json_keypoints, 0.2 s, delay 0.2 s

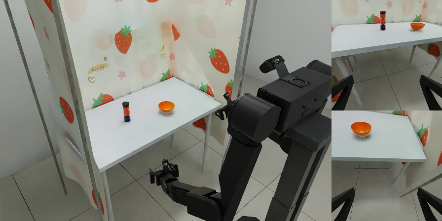R 613 -274 175, 84 -9 -53, -3 -99 13, 99. L 543 247 76, 95 -27 -16, -27 -96 1, 99. Base. Camera -259 827 1104, 65 -50 -56, -61 -79 0
{"right": {"points": [511.3, -263.0, 237.9, 614.4, -215.0, 166.9, 610.9, -333.3, 182.2]}, "left": {"points": [428.9, 279.6, 95.6, 526.4, 189.7, 76.4, 559.0, 304.5, 75.3]}, "base": [0.0, 0.0, 0.000]}

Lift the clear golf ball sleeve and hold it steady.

{"left": {"points": [428.9, 279.6, 95.7, 526.5, 189.7, 76.5, 559.0, 304.4, 75.3]}, "base": [19.8, -2.9, 0.000]}
